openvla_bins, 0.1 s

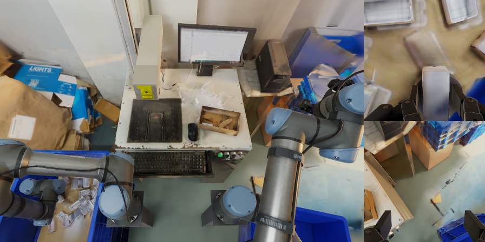R 501 -19 758, 26 11 96, 81 52 -28, 88. L -789 487 1267, -2 51 86, -81 50 -31, 45. Camera 1048, 2 -51 -86

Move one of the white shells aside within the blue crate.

128 128 128 128 128 128 255 128 128 128 128 128 128 122
